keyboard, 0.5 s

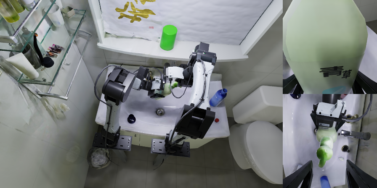R 203 682 452, -24 94 26, 1 -26 96, 54. L 152 863 492, 91 42 -6, -16 20 -97, 71. Camera 1031, 1 88 48, 100 -2 0

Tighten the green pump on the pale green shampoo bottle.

R> x1 L> r1 x41
